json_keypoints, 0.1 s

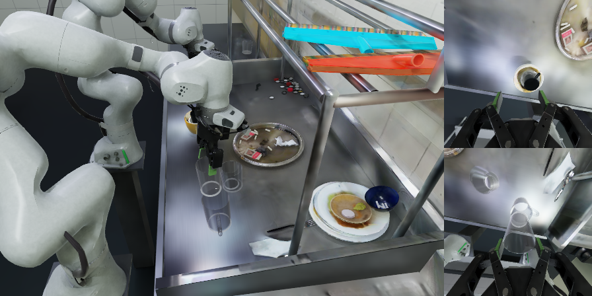R 334 -86 254, -8 -3 -100, 27 -96 0, 76. L 358 581 216, 10 -2 -100, 26 -96 4, 87. Camera 284 -774 850, 11 79 -61, 99 -13 1
{"right": {"points": [344.3, -82.6, 373.7, 321.1, -39.6, 254.0, 347.3, -132.3, 254.4]}, "left": {"points": [346.3, 583.1, 335.2, 372.2, 529.6, 218.0, 343.9, 632.9, 213.6]}}

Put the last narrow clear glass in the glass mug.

{"right": {"points": [348.5, -85.1, 365.8, 334.0, -62.7, 245.5, 348.7, -116.8, 246.7]}, "left": {"points": [346.2, 583.0, 335.3, 372.1, 529.6, 218.1, 343.8, 632.8, 213.7]}}
